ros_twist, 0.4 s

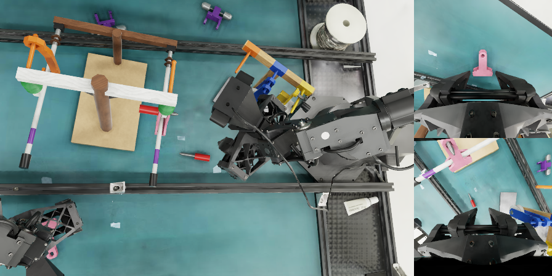R -18 -196 111, 25 29 -92, 84 -54 5, 33. L -179 139 22, 7 3 -100, -38 92 0, 71. Camera -171 -3 758, 22 -22 -95, -3 -97 22

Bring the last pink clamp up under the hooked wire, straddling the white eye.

right_twist: {linear: {x: -0.045, y: -0.010, z: -0.037}, angular: {x: 0.11, y: 0.03, z: 0.68}}
right_gripper: {position: 0.034}
left_twist: {linear: {x: 0.000, y: 0.000, z: 0.000}, angular: {x: 0.00, y: 0.00, z: 0.00}}
left_gripper: {position: 0.071}
